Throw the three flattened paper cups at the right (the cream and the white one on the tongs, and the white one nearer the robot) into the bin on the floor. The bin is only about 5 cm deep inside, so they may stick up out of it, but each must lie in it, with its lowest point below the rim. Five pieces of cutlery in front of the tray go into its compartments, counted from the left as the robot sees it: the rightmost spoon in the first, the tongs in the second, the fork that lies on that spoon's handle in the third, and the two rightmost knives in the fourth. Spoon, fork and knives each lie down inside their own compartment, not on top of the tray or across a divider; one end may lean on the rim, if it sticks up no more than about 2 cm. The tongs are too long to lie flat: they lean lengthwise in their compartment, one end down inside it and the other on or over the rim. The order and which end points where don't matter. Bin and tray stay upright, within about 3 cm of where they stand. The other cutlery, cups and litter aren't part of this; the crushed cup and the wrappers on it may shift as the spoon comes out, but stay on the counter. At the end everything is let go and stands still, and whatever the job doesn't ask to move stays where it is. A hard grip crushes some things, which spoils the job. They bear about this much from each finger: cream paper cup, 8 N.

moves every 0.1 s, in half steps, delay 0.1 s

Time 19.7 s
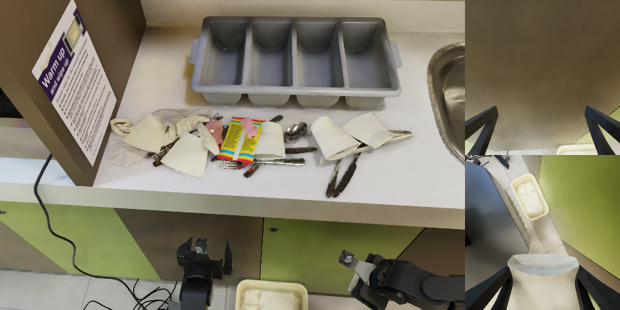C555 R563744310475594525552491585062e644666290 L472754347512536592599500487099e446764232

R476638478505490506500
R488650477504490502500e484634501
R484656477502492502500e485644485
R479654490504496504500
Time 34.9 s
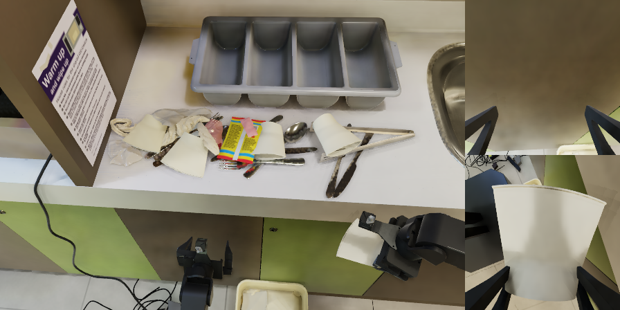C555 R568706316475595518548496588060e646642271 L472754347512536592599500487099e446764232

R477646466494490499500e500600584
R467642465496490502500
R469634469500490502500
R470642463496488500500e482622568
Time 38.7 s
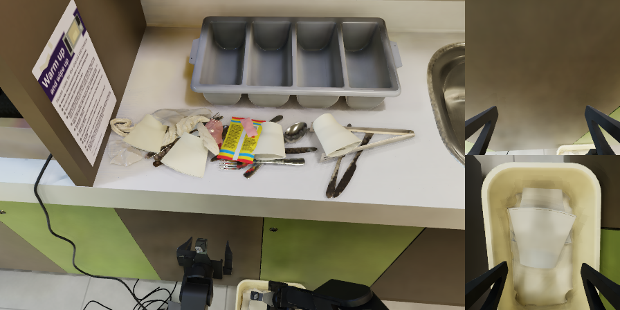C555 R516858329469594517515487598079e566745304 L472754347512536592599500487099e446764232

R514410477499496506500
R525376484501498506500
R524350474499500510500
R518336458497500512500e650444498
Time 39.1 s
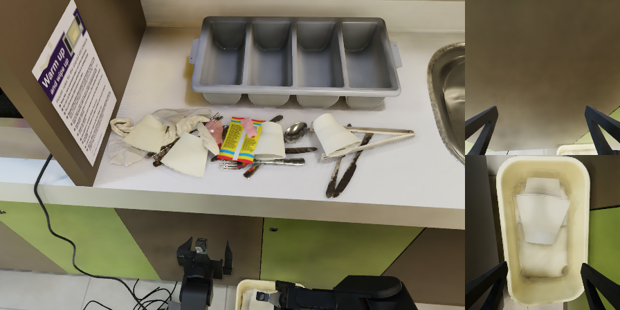C555 R523846326473594518515486598079e584740307 L472754347512536592599500487099e446764232

R521332442495500513513e647446482
R530330439495504513513
R539334442497504510508
R537342442497506510500
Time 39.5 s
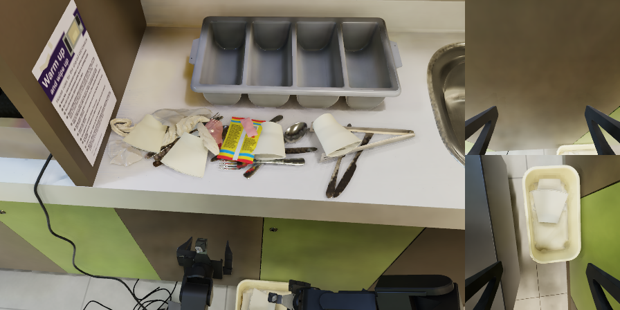C555 R530823318472595516518489598090e606732305 L472754347512536592599500487099e446764232

R533348449495506511509e600448457
R534348455495506511509e592446453
R534344475497510510505
R534344479499508508500
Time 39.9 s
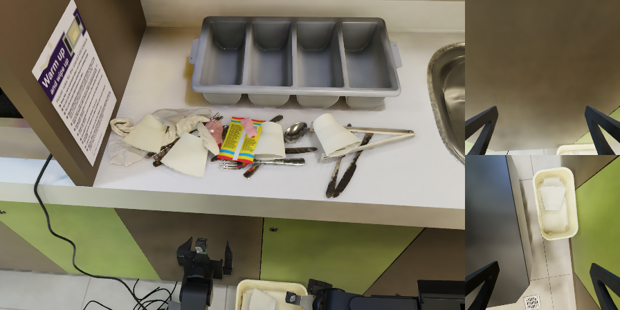C555 R540797309472595515525492597098e625722298 L472754347512536592599500487099e446764232

R532336499503508508500
R534338499503508508500
R533340505505508508500e557426463
R533340505505508506500e551426461
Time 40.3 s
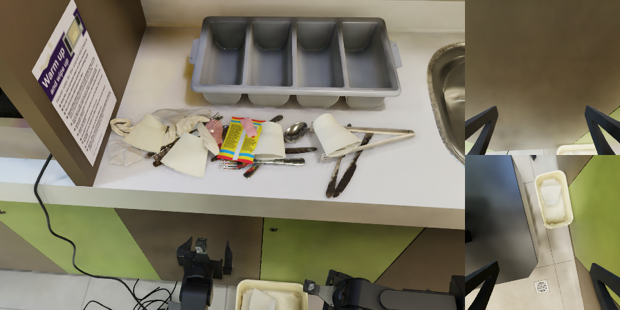C555 R549766306472595513533498594099e639705292 L472754347512536592599500487099e446764232

R531340511507508505500
R534340517509508505500
R534344519510508503500
R538348517510510501500
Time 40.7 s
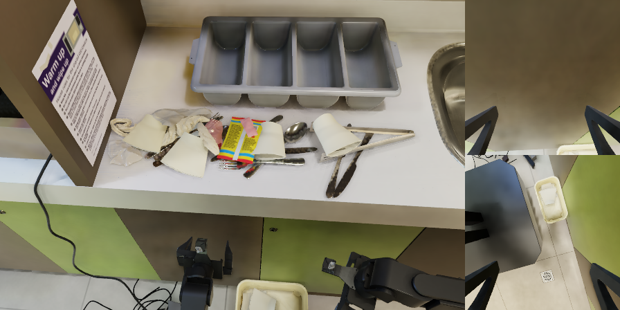C555 R554741307470595512539501592099e646692287 L472754347512536592599500487099e446764232

R534348517510510503500
R538350519510510501500
R540352520510512501500e518410452
R539350529508514503500e514412453
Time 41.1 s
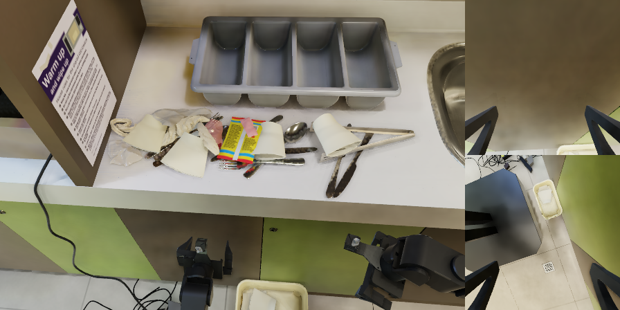C555 R561709309471595513544502590099e651674280 L472754347512536592599500487099e446764232

R545350534508518501500
R539352535506518503500
R533356549506522501500e485370447
R528364568502528500500e468366459
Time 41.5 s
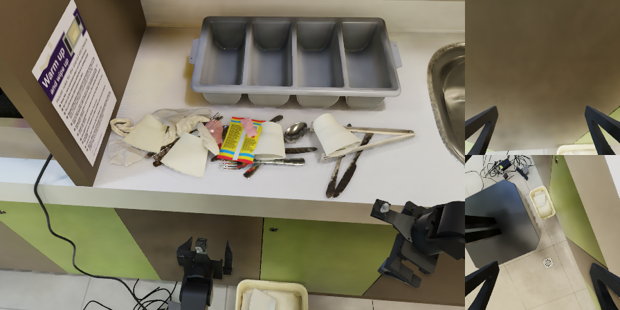C555 R568681313471594517551500586099e650655273 L472754347512536592599500487099e446764232

R505392596498534500500
R483412618498536498500
R462454630496534498500
R458472634500536498500
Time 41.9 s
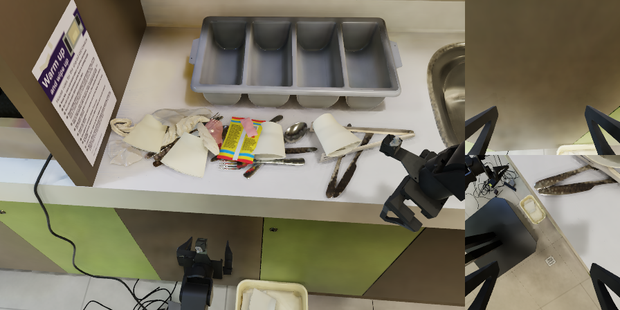C555 R567662332476595522569501572099e641635276 L472754347512536592599500487099e446764232

R450494633496532500500e407442581
R448508633496532498500e399450584
R454512631494534497500
R452506629498532500500
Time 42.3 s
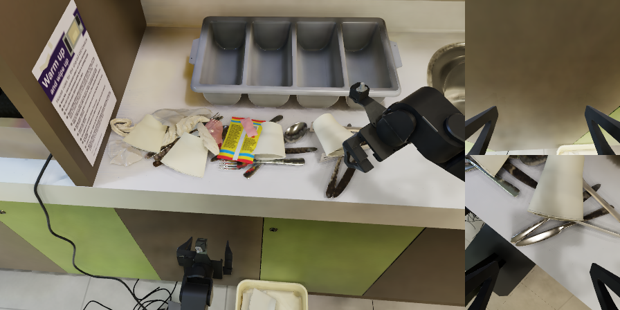C555 R557661358483595525584500555099e623624292 L472754347512536592599500487099e446764232

R466510606496526500500
R477508578496520500500
R496500541500512500500e463488513
R503498516500506500500e486488499
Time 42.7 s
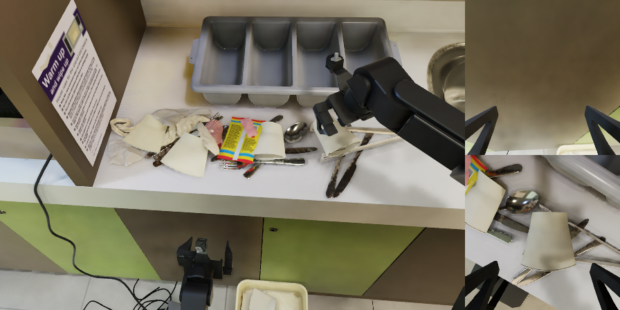C555 R549663376487596526591501542099e608622304 L472754347512536592599500487099e446764232

R508498501
R502488500
R502488500
R500490498
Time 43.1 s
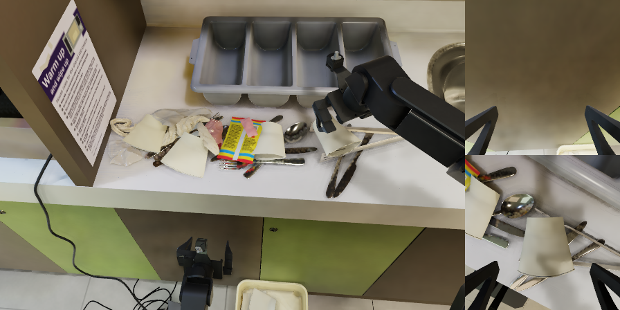C555 R550664377488596525592501540099e606622305 L472754347512536592599500487099e446764232

R502492500
hold
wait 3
R500518500500498500500
R498538502500494500500
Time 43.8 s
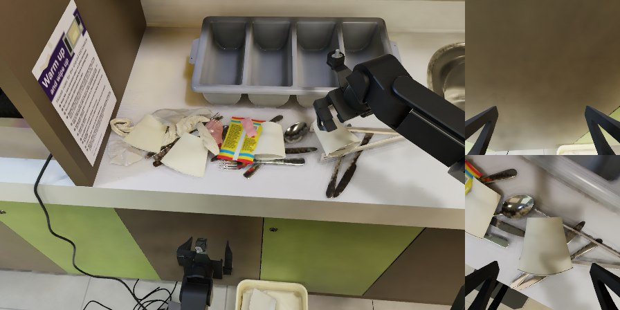C555 R550663377488596526592501540099e606622304 L472754347512536592599500487099e446764232

R500562500498492500500
R502584496496492498500
R507580493496496498500
R505566491
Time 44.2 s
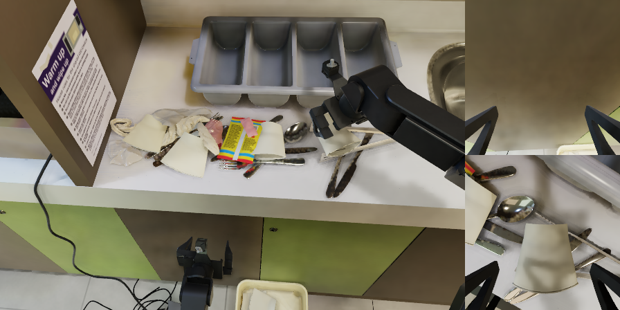C555 R549671379486595527590500543099e607625306 L472754347512536592599500487099e446764232

R503552492
R503552492
R505538491
R505524491
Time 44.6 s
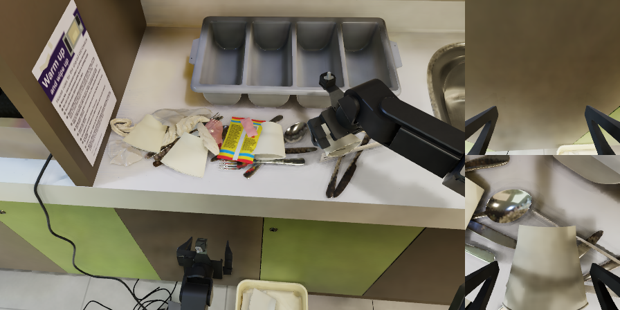C555 R549678378486595527590500544099e608628308 L472754347512536592599500487099e446764232

R505514493
R505512493
R505512493
R504512496
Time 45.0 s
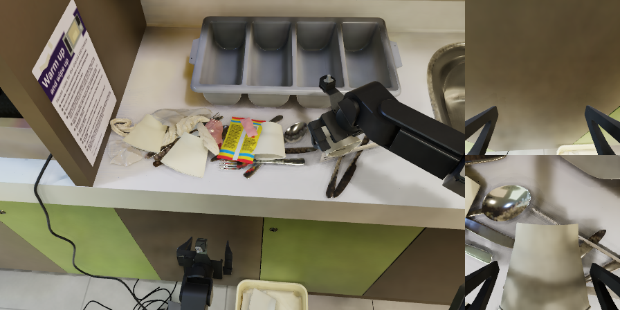C555 R549680378487595527590500544099e609628308 L472754347512536592599500487099e446764232

R500508498
hold
hold
hold
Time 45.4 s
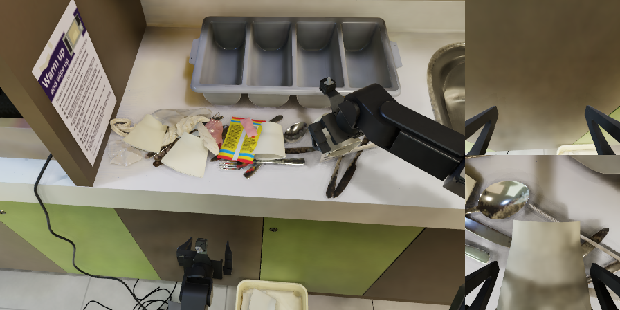C555 R549681378487596526590501544099e609629308 L472754347512536592599500487099e446764232

R500494500
R502488502
R500488504
R500488504
R500490504
R500490504
R500490504
R500490504
R500492504
R500492504
R500494504
R500494502
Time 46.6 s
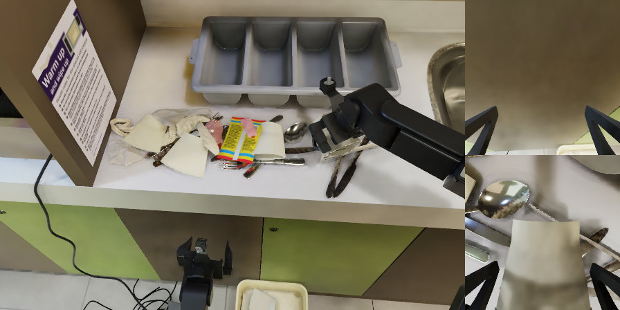C555 R550681378487596525590501544099e609629308 L472754347512536592599500487099e446764232

R498496500
hold
hold
hold
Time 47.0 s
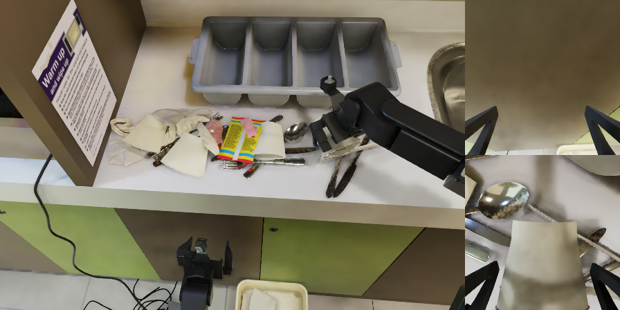C555 R550680378487596526590501544099e609629308 L472754347512536592599500487099e446764232

R500500500500500500479
R500500500500500500479
R500500500500500500489
hold
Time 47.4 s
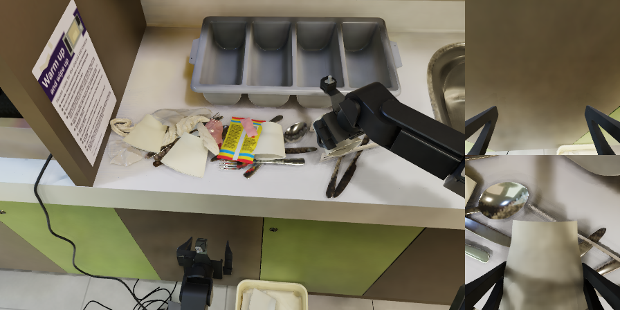C555 R550680378487596526590501544076e609629308 L472754347512536592599500487099e446764232

hold
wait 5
R500500500500500500510
R500500500500500500510
R500500500500500500506
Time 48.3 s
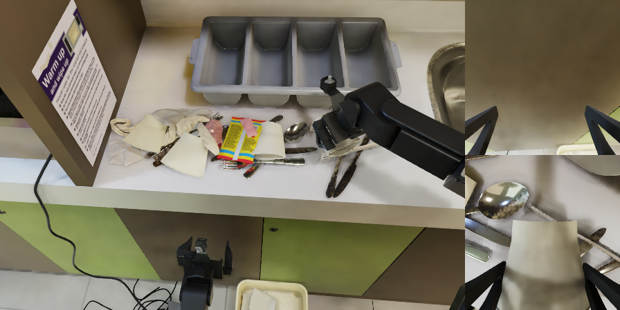C555 R550680378487596526590501544081e609629308 L472754347512536592599500487099e446764232

hold
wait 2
R500500500500500500494
R500500500500500500494
hold
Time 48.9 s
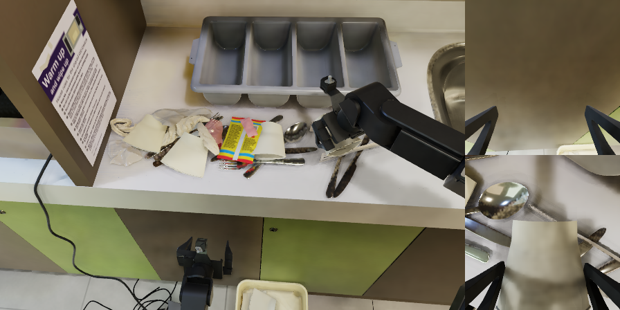C555 R550680378487596526590501544082e609629308 L472754347512536592599500487099e446764232

hold
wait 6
R500500500500500500492
R500500500500500500492
R500500500500500500495
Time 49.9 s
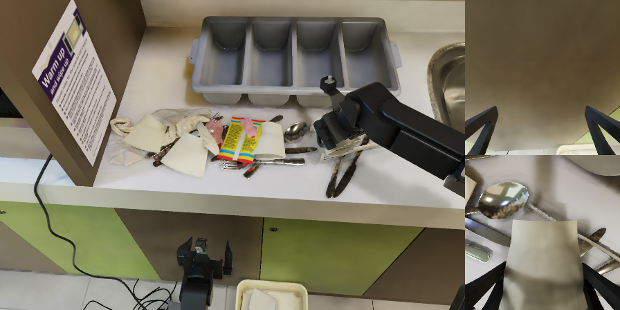C555 R550680378487596526590501544075e609629308 L472754347512536592599500487099e446764232

hold
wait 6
R500482500
R500466500
R502442498
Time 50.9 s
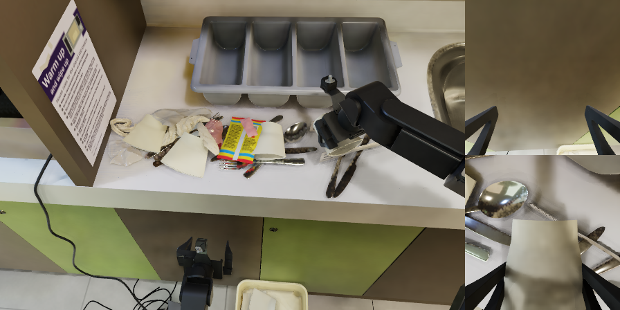C555 R550679378487596525590500544073e609628308 L472754347512536592599500487099e446764232

R497432494500498500500
R505434467498490500500
R515442446496484498500
R521458442496484498500
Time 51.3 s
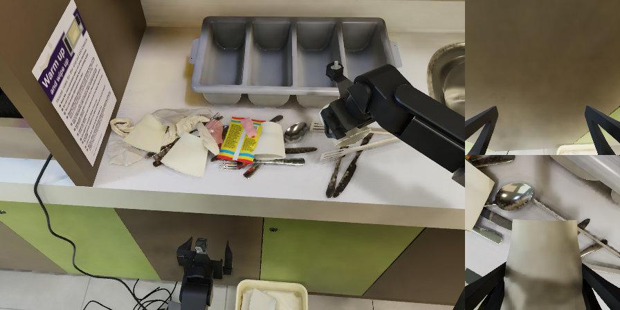C555 R552667374488596523588500547073e610623304 L472754347512536592599500487099e446764232

R521472450496488498500
R505492467496492498500e510484477
R494502482e501488486
R501508492
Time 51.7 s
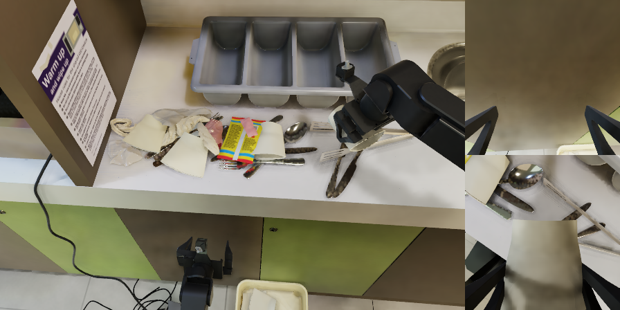C555 R555660367486597521585501552073e614621298 L472754347512536592599500487099e446764232

R499514494
R497514494
R497514494
R497512494
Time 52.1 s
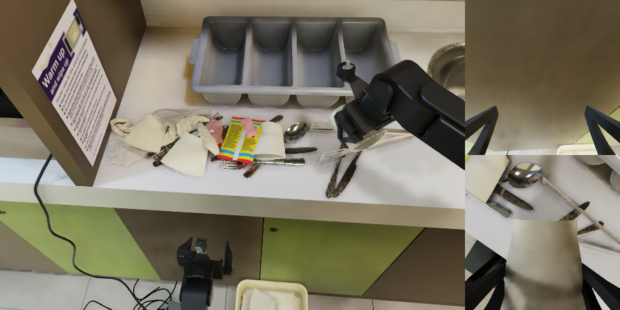C555 R555660367487597520585501552073e613620297 L472754347512536592599500487099e446764232

R500508496
hold
hold
hold
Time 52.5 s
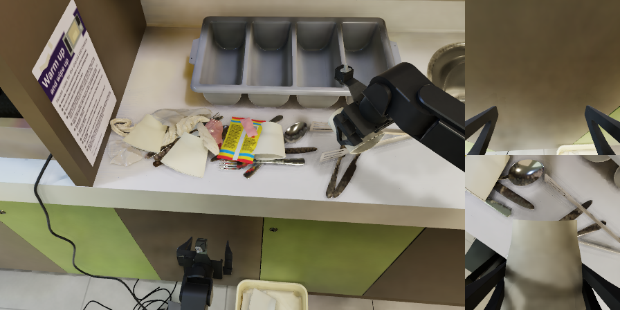C555 R555661366487597520585500553073e614620297 L472754347512536592599500487099e446764232

R506500477500494500500
R512502455500490500500
R524498411500482500500
R529488379500474502500
R529492359502468502500
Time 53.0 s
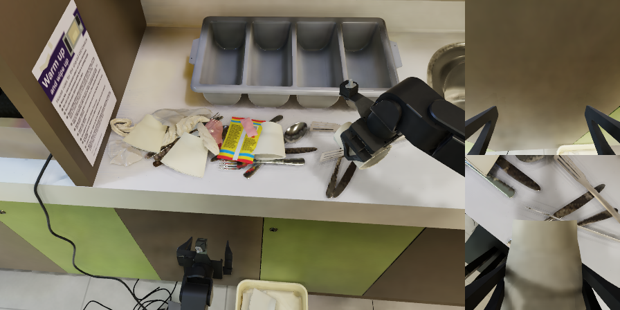C555 R558663355486598517580501560073e621621291 L472754347512536592599500487099e446764232

R527502355504466500500
R523534359502466498500
R520558370502468498500
R512596396502474498500
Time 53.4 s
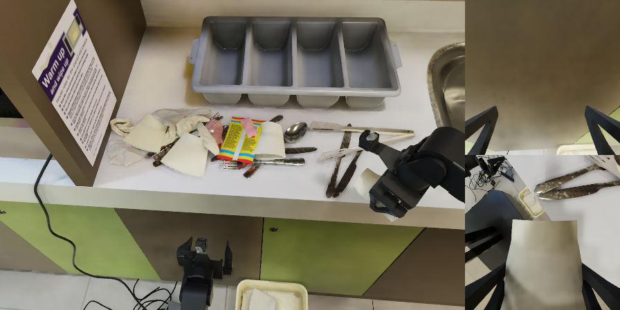C555 R564667329483598514566501575073e636626276 L472754347512536592599500487099e446764232

R505618421502478500500
R501640448498482496500
R501652464494486497500
R497650470494488497500
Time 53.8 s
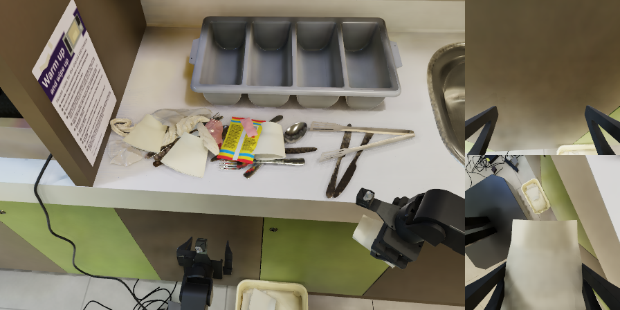C555 R565686318481597516556498583073e643635272 L472754347512536592599500487099e446764232

R497648470494492499500
R495648468494492499500
R495648466494490497500
R491648463494490497500e493598573
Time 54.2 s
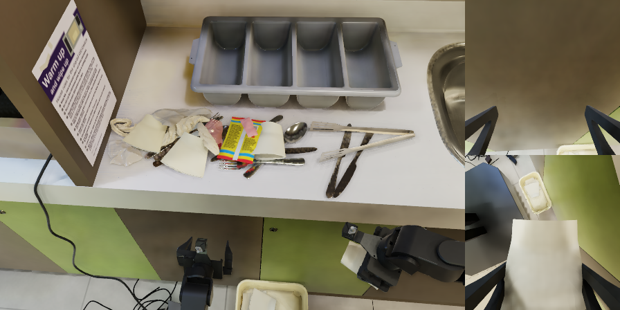C555 R564719315481597517551495586073e643647284 L472754347512536592599500487099e446764232

R484646461494488497500e491620573
R478646458492488501500
R479638466496490500500
R483644465496490496500e476636540
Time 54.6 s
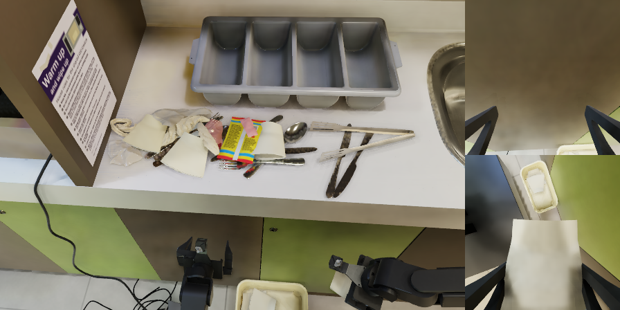C555 R561747309480597516544494590073e641669296 L472754347512536592599500487099e446764232

R487650471497492494500e480654520
R482652480498496496500
R476644498504492496500
R475650508503490494500e456622504
